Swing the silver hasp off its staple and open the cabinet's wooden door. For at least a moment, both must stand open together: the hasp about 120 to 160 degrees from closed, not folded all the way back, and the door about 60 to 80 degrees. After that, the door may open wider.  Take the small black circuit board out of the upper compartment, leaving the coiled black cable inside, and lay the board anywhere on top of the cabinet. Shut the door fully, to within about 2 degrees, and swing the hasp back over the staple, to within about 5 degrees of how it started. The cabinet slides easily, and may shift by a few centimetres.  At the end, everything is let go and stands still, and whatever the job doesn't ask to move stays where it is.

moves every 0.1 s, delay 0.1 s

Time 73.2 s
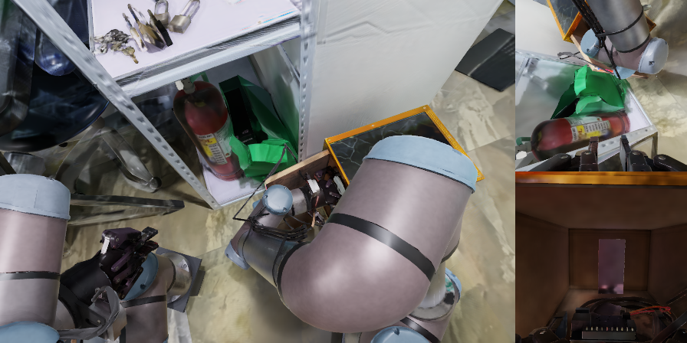C563 R558695328595513530530499405087 L438620277526571566478571433025

R503501502
R503501502
R503501502
R503501502
R502501501
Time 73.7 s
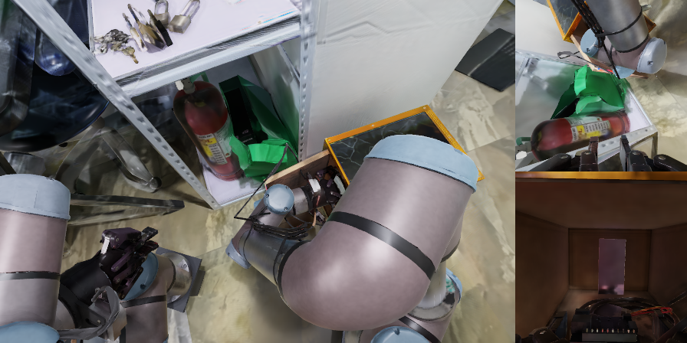C563 R559695329595513530530500405087 L438620277526571566478571433025

hold
hold
hold
hold
R501500500500500499460
R500500500500500499460
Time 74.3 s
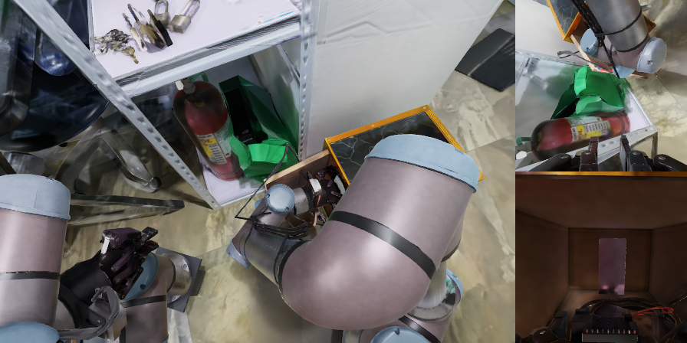C563 R559695329595513530530500405087 L438620277526571566478571433025

R500500500500500500460
hold
R500500500501501500460
R500500500501501500460
R500500500500501500460
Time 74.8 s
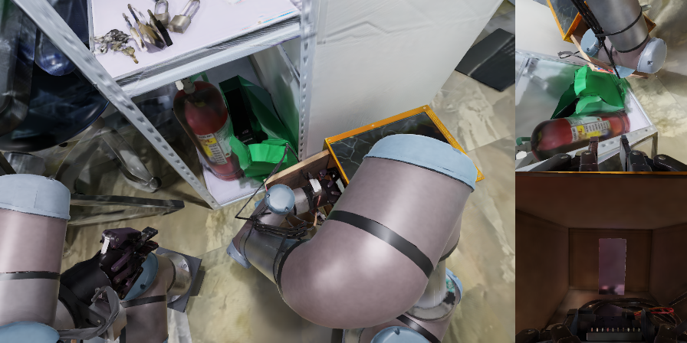C563 R559695329595512530530500405068 L438620277526571566478571433025

R500500500500500500460
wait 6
R498499500
R497498499
R493497498
R490496497
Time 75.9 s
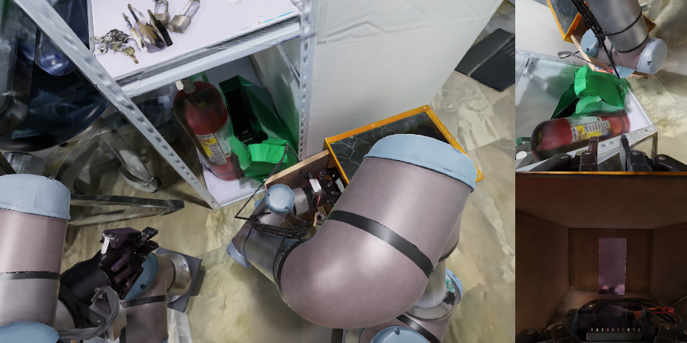C563 R559695329595512530530500405068 L438620277526571566478571433025

R491497497
R490497497
R489497496
R489498496
R490498496
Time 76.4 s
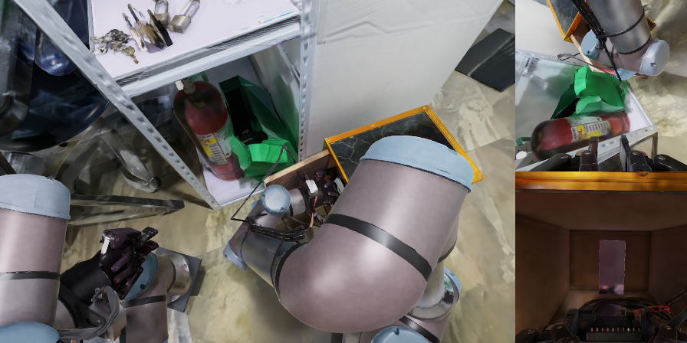C563 R556694328595512530530500405068 L438620277526571566478571433025

R490498496
R491497497
R491497497
R492497497
R493497497500499500490
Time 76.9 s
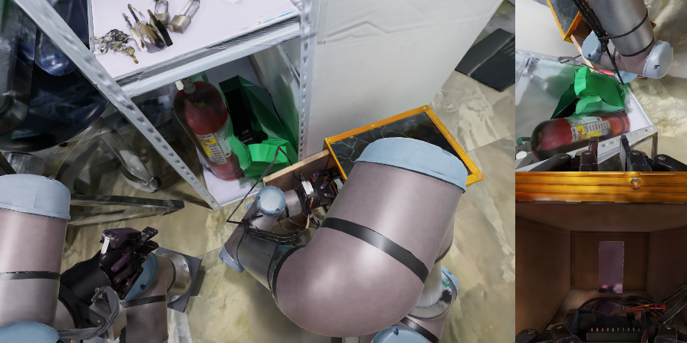C563 R553693327595512530530500405068 L438620277526571566478571433025

R494498497
R494498497
R495498497
R496498497
R496498497
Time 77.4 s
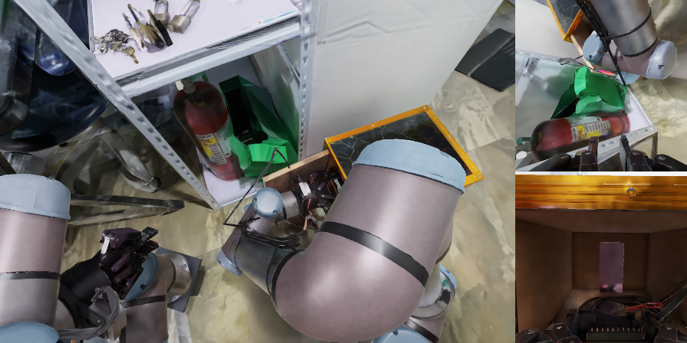C563 R551693326594512531531500405068 L438620277526571566478571433025

R496498498
R496498498
R496499498
R496499498500500501490
R496499498
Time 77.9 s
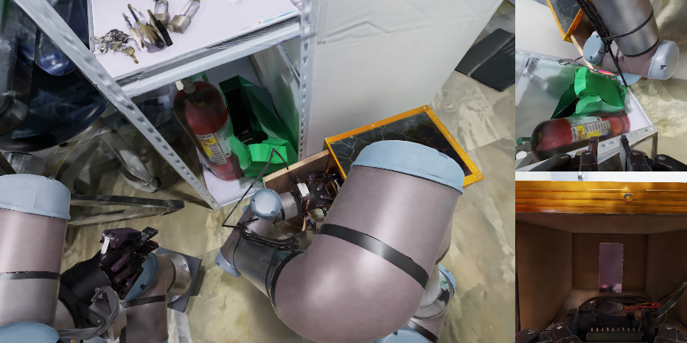C563 R550692326594512531531499405068 L438620277526571566478571433025

R496498498
R496499498
R497499498500499500490
R497499498
R498499498
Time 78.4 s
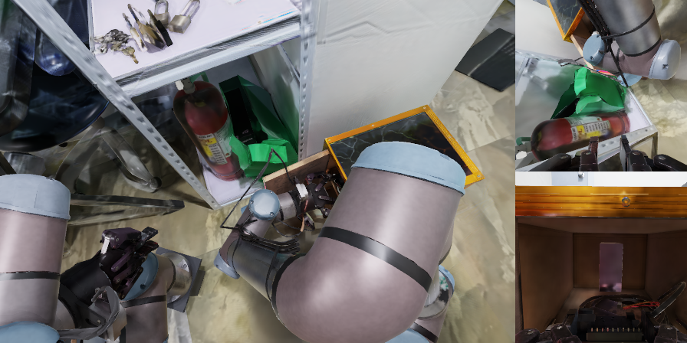C563 R549692325594513532532500405068 L438620277526571566478571433025

hold
hold
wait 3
R495498498
R490496496
R490496497
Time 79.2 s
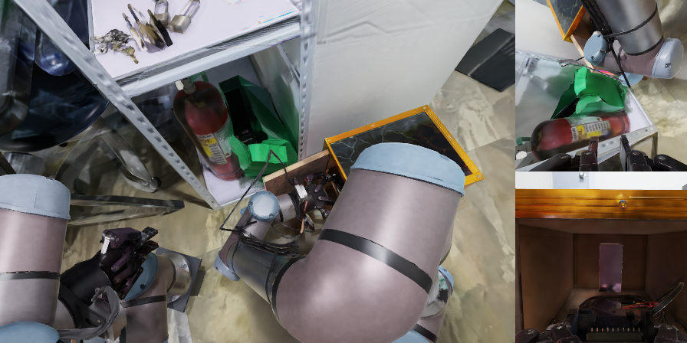C563 R548692325594513532532500405068 L438620277526571566478571433025

R486495496500499501490
R484494495
R481493493500498502490
R479493492500498502490
R482494493499498502490
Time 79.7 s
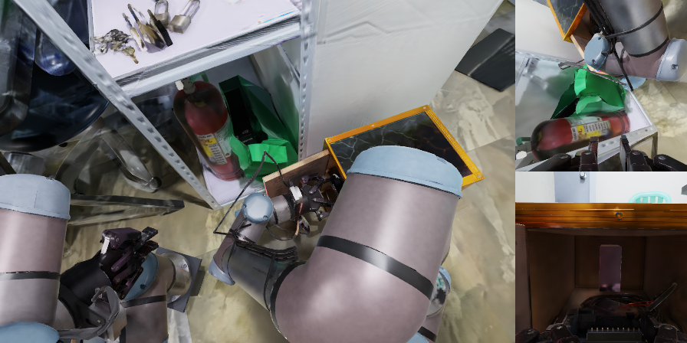C563 R544690323593514533533500406068 L438620277526571566478571433025

R473487489499497503490
R464480484498496504490
R458468481498496505490
R455459480498496506490
R460449482498497505490
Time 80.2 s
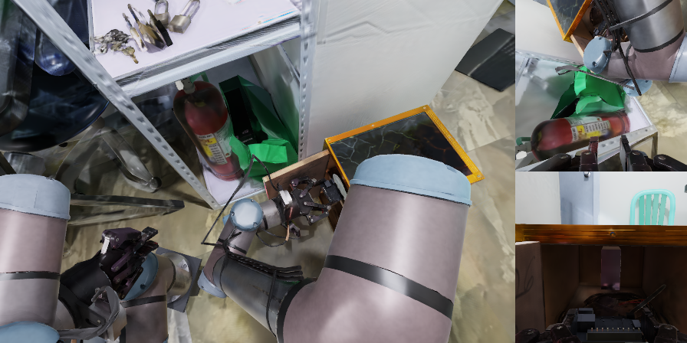C563 R534684319592518536537500407068 L438620277526571566478571433025

R466441485498498504490
R477434491499499501490
R487429496
R496427501501500498490
R502427504502500497490
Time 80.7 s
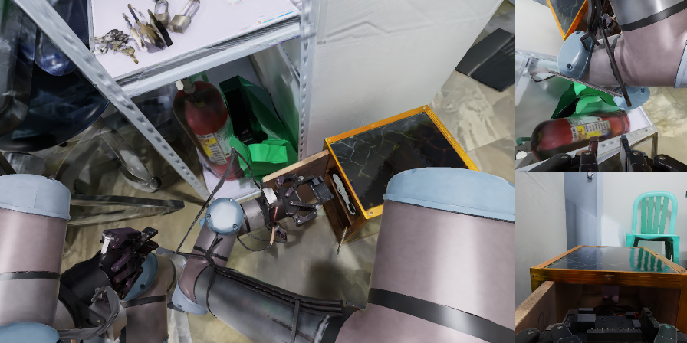C563 R526665316591520537538500407068 L438620277526571566478571433025

R508443507502500497490
R513459509502500496490
R517474510501500497490
R520483511501500497490
R520489511501500497490
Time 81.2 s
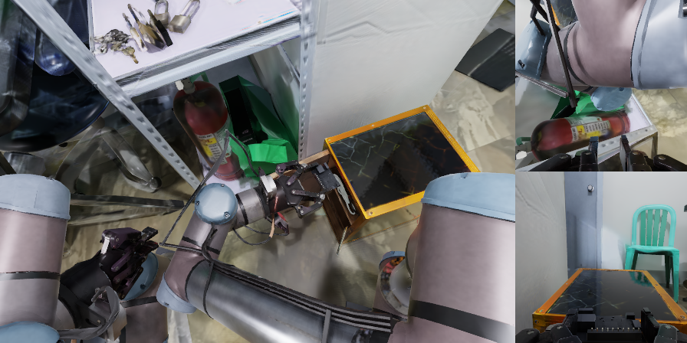C563 R530651318591516537538500407068 L438620277526571566478571433025

R521494511501500497490
R522498510
R522501510
R523503510
R523504511501500499490
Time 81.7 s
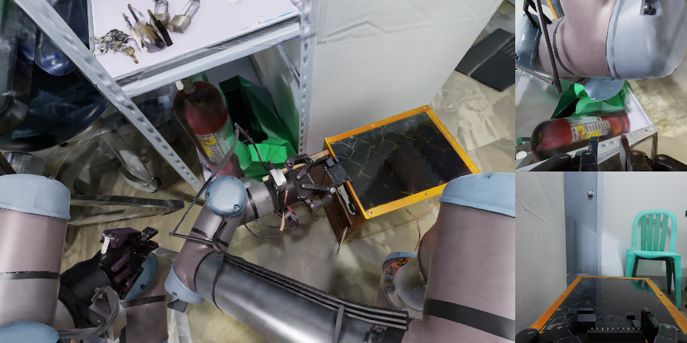C563 R536650320592513538538500407068 L438620277526571566478571433025

R523505511
R518504509
R517505508
R516505507
R516506507
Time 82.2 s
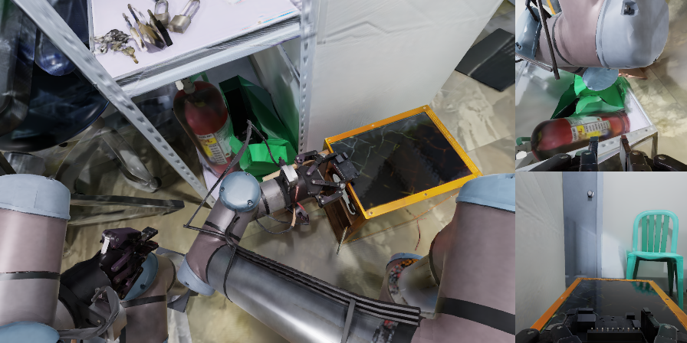C563 R542651323592513538538500407068 L438620277526571566478571433025

R516506507
R515506507
R514505506
R513505506
R512504505
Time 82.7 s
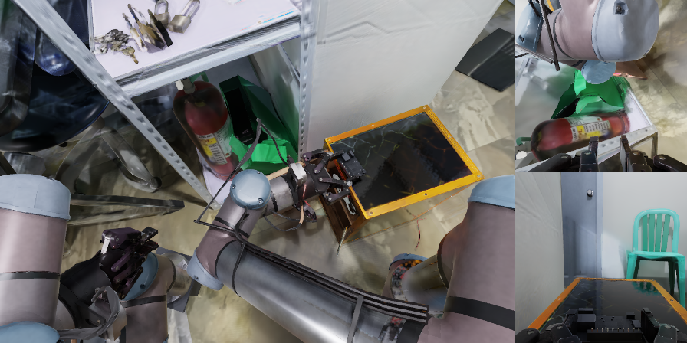C563 R546653325592512538538500407068 L438620277526571566478571433025

R510504505
R509505504
R507505504
R506505503
R505505503
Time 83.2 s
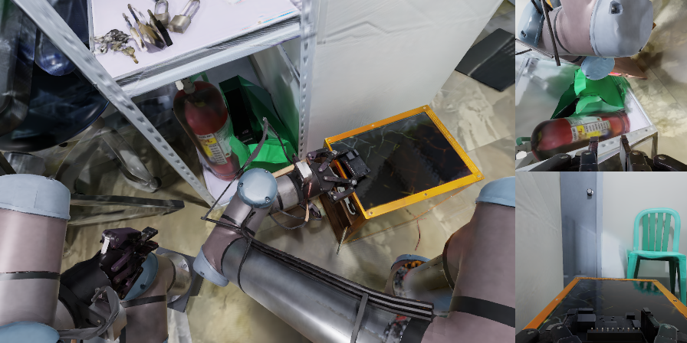C563 R549654326592513538538500407068 L438620277526571566478571433025

R505505502
R504505502
R504505502
R503505502
R503505502
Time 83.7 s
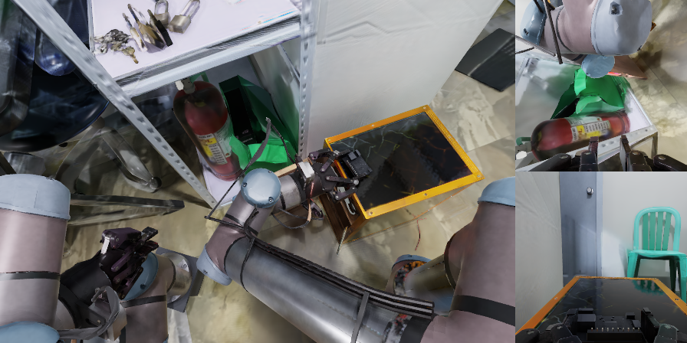C563 R550655326592513538538501407068 L438620277526571566478571433025

R502505502
R502505501
R502505501
R502505501
R502504501
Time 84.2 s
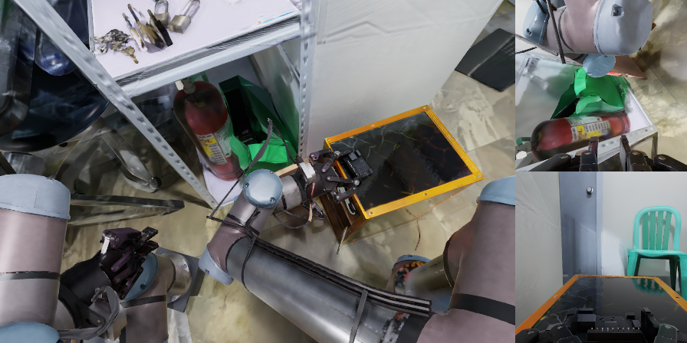C563 R551656326592513538538501407068 L438620277526571566478571433025

R502504501
R502504502
R502504502
R502504502
R502503501
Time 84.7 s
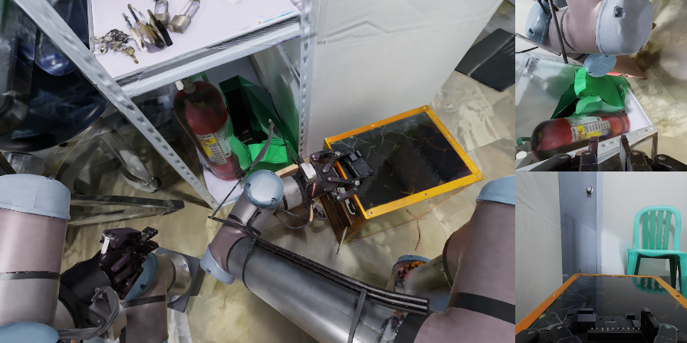C563 R551657326592513538538501407068 L438620277526571566478571433025

R501503501
R501502501
hold
hold
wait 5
R500500500500500499520
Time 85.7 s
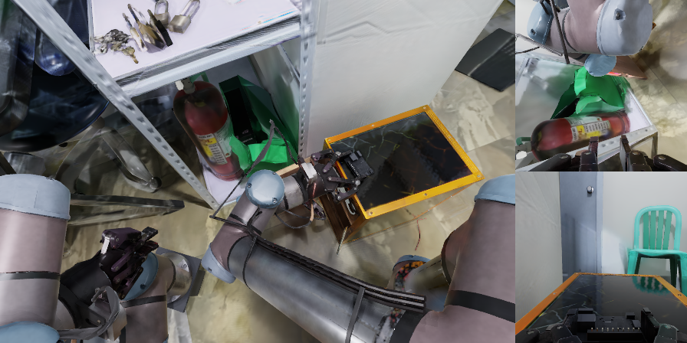C563 R552658327592513538538500407068 L438620277526571566478571433025

R500500500500500499520
R500500500500500499520
R500499500500500500520
R500499500500500500520
R499499500500500500505
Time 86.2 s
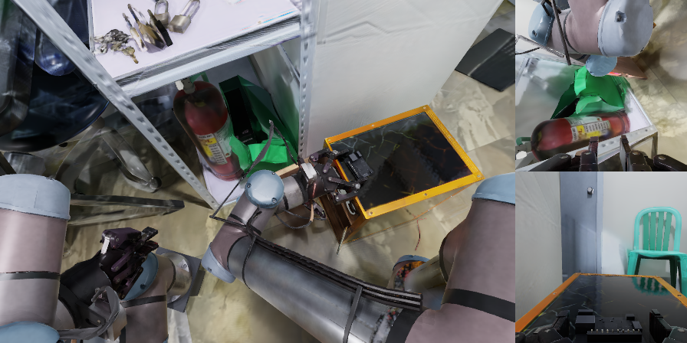C563 R552658327592512538538500407088 L438620277526571566478571433025

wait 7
R500498500
R500494500
R498483499
R496472498
R493466498
R492464497
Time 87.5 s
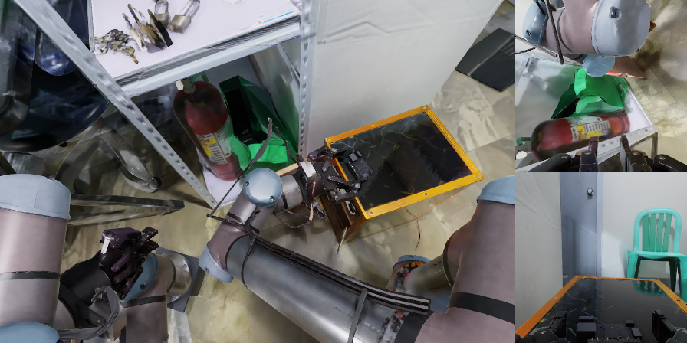C563 R550652326592512538538500407088 L438620277526571566478571433025

R493472498
R496481498
R498489499
R499494500
R500497500
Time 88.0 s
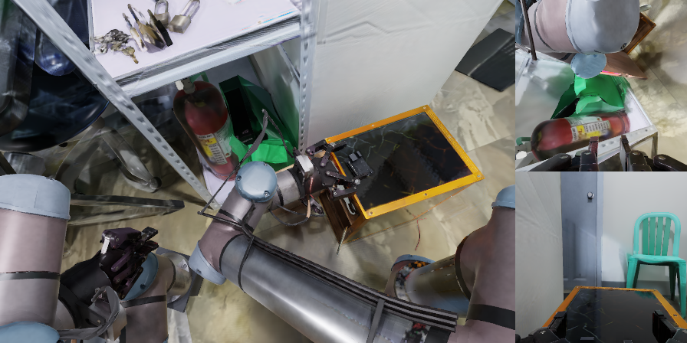C563 R549647326592512538538500407088 L438620277526571566478571433025

hold
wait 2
R498502498500502503500
R490507494500507509500
R476516489499515520500
R455525484497521532500
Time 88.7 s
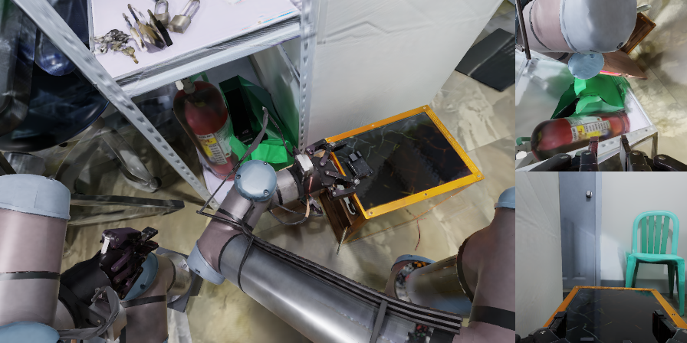C563 R547647325593518533533502406088 L438620277526571566478571433025

R429532483494525544500
R402535486490525555500
R378530492488522562500
R399521497490515549500
R392510503491510549500
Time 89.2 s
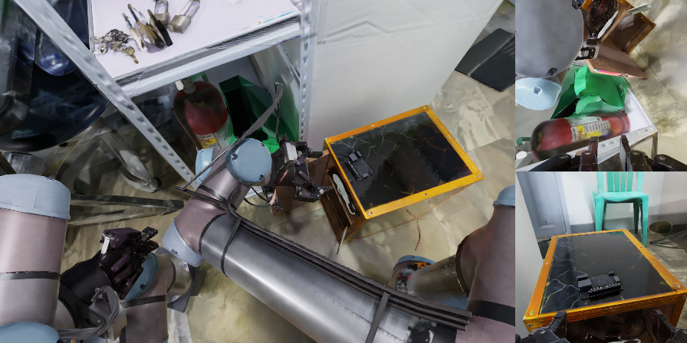C563 R523656321578562509508505400088 L438620277526571566478571433025

R399500506492505544500
R414496507494502536500
R438495506496501526500
R461496505498500516500
R479498503499500508500
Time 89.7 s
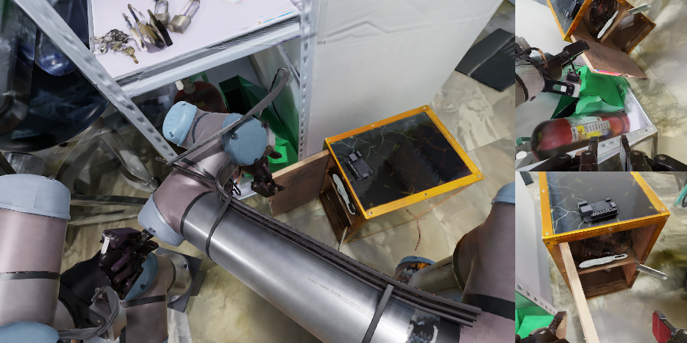C563 R498656322549587502502501400088 L438620277526571566478571433025

R490500502499500504500
R495501501
R498502501
R499502501
hold
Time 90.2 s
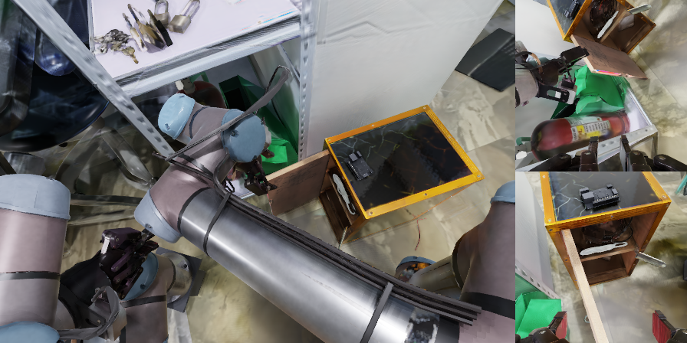C563 R496656323547588501502500400088 L438620277526571566478571433025

hold
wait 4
R501505499
R501511499
R501513499
R500517499
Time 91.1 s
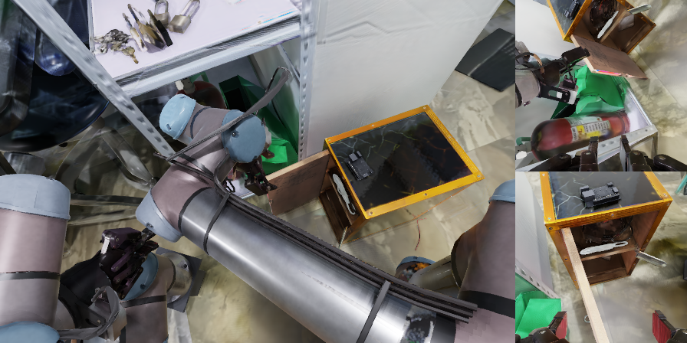C563 R496658323547588501502500400088 L438620277526571566478571433025

R500520499
R500522499
R500524499
R499523499
R500523498
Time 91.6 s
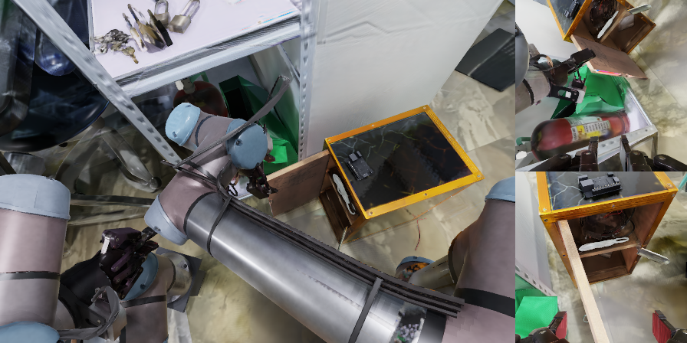C563 R496663323547588501502500400088 L438620277526571566478571433025

R500524498
R500524497
R500525497
R500521497
R502516492
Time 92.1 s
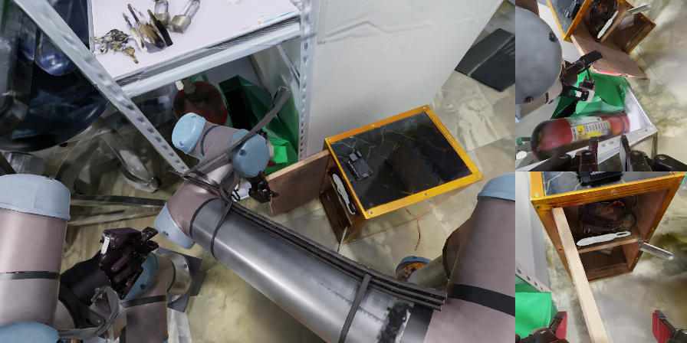C563 R496670322547588501502500400088 L438620277526571566478571433025

R505512487500499500500
R507509483
R508506480500498500500
R506504483
R507502483
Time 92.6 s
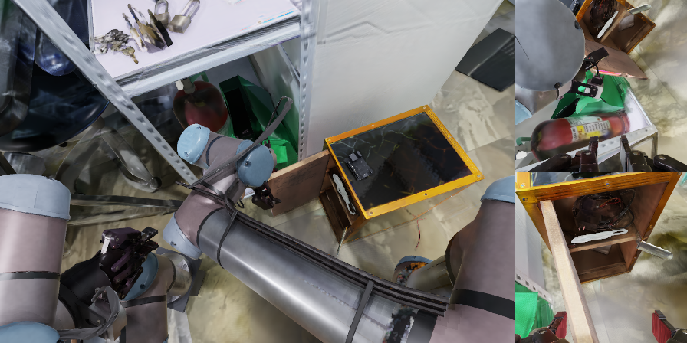C563 R498674318547588501503500400088 L438620277526571566478571433025

R508501482500498500500
R510500481
R511500479500498500500
R511500480500498501500
R511500480500497501500
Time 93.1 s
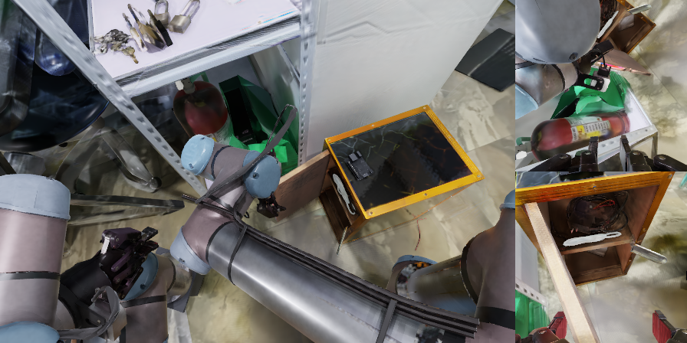C563 R501674313548588502505500400088 L438620277526571566478571433025

R512500480
R513500480
R514500480500497500500
R514499481
R515499482
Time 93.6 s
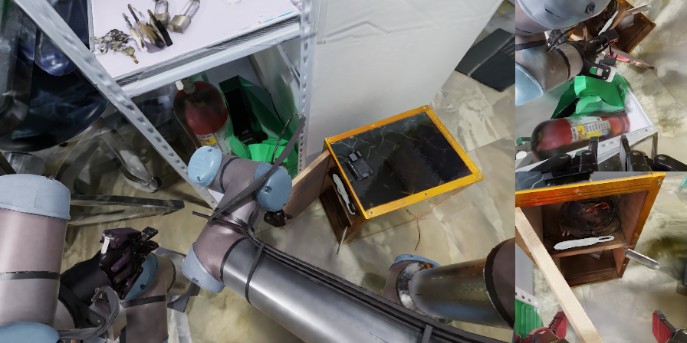C563 R505674306547588504508500400088 L438620277526571566478571433025

R516499483500497500500
R517500483
R518500483
R518500484500497500500
R519500485
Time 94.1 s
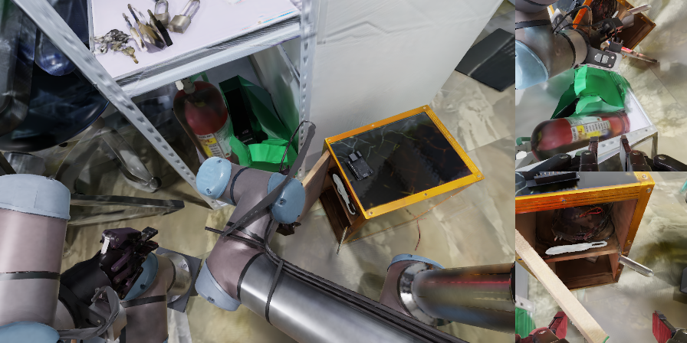C563 R510674302547588505510500401088 L438620277526571566478571433025

R519500486500497500500
R520500487500497500500
R521500487500497500500
R520500488
R520500489500497500500
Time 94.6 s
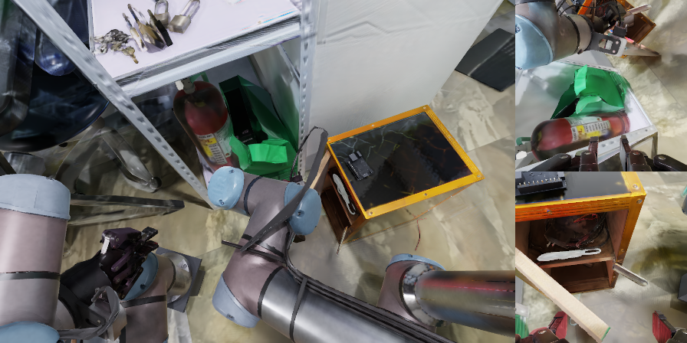C563 R515674298547588506513500401088 L438620277526571566478571433025

R521500490
R522500490
R523500491500497500500
R522500492
R522500493500497500500
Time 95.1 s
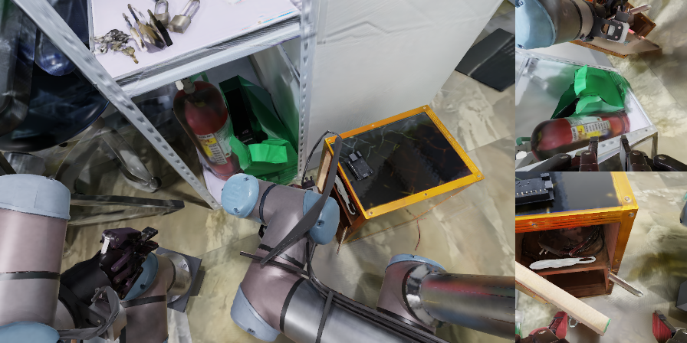C563 R522674295547588507515500401088 L438620277526571566478571433025

R523500494
R524500494500497500500
R524500495
R523500495
R523500496500497500500
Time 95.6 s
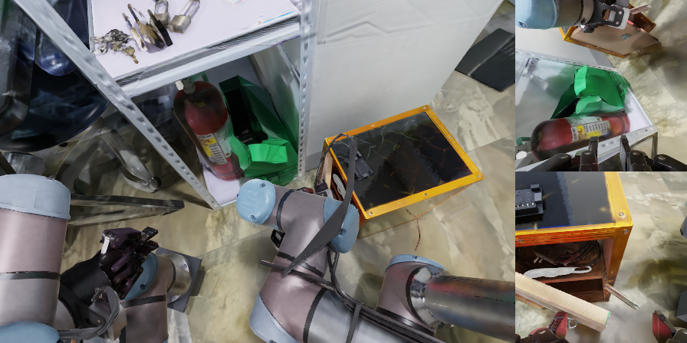C563 R529674293546588508518500402088 L438620277526571566478571433025

R524500497
R524500498
R524500499500497500500
R523500499
R518500499
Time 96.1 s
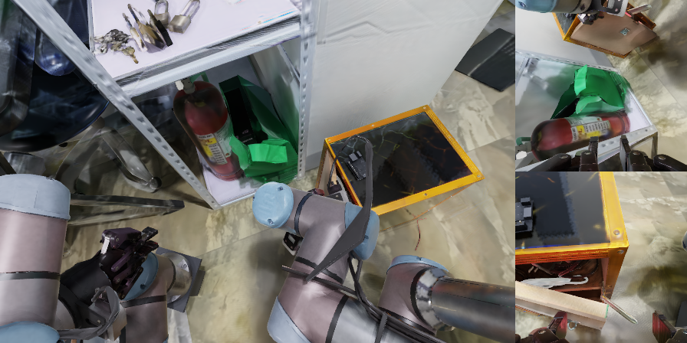C563 R535674293546588510520500402088 L438620277526571566478571433025

R516500500
R515500500
R515500500500498500500
R514500500
R514500500
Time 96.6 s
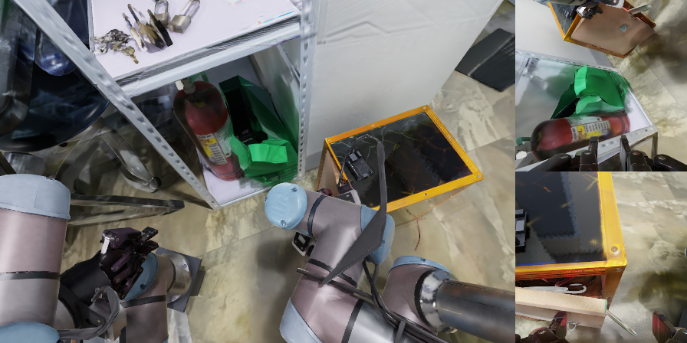C563 R540674293546588510522500402088 L438620277526571566478571433025

R510500500
R509500501
R509500501
R509500501
R508500501
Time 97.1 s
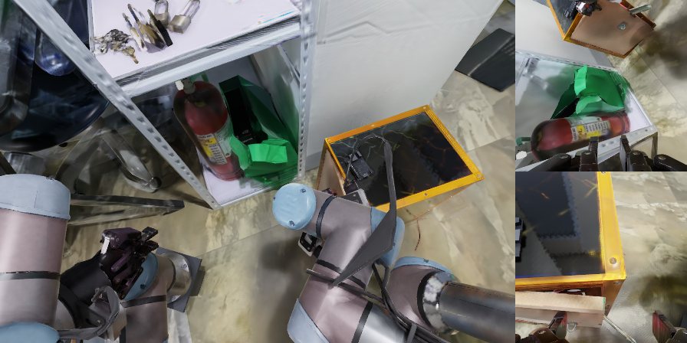C563 R543674293546588511523500403088 L438620277526571566478571433025

R508500501500499500500
R507500501
R506500501
R506500501
R505501501
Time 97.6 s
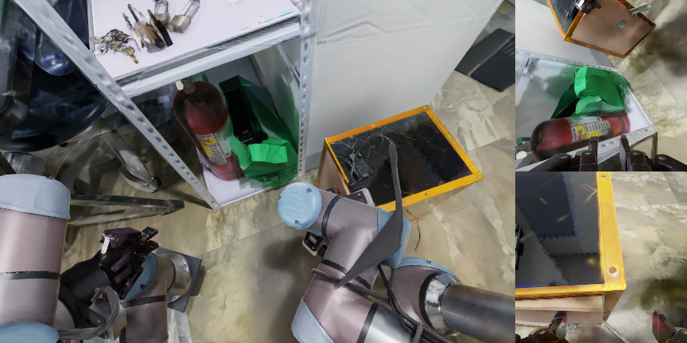C563 R545674293546588511523500403088 L438620277526571566478571433025

R505501501
R505501501
R504500501
R504500501
R504500501
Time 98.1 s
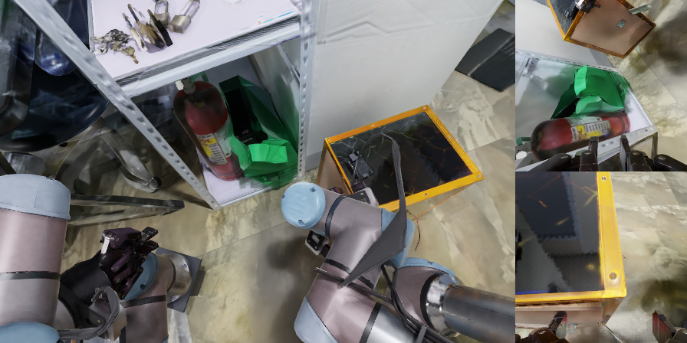C563 R547674294546588511523500403088 L438620277526571566478571433025

R504500501500499500500
R504500501
R504500501
R504500501
R504500500
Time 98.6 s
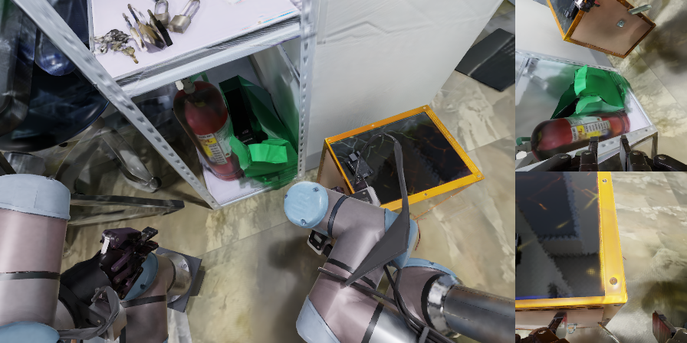C563 R548674294546588511524500403088 L438620277526571566478571433025

R503500500
R502500500
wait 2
R499497499
R496494498
R491484497
